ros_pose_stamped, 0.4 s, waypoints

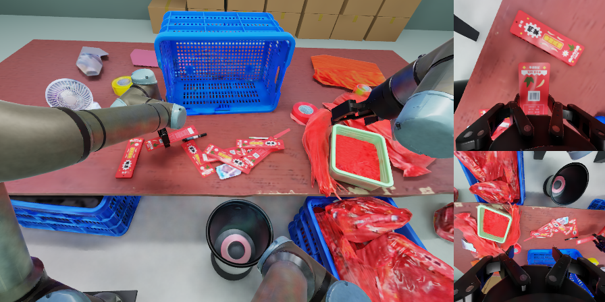R 382 -359 427, 49 2 -87, -4 100 0, 88. L 629 213 91, 2 -4 -100, 90 44 0, 65. Camera -15 -14 769, 65 -5 -76, -3 -100 4
right_pose: {position: {x: 0.3823, y: -0.3585, z: 0.4266}, orientation: {x: -0.019, y: 0.967, z: 0.005, w: 0.254}}
right_gripper: {position: 0.0876}
left_pose: {position: {x: 0.6286, y: 0.2130, z: 0.0913}, orientation: {x: 0.529, y: 0.848, z: -0.011, w: 0.021}}
left_gripper: {position: 0.0651}

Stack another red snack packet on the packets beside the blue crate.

left_pose: {position: {x: 0.5928, y: 0.3089, z: 0.0844}, orientation: {x: 0.238, y: 0.971, z: -0.006, w: 0.008}}
left_gripper: {position: 0.0244}
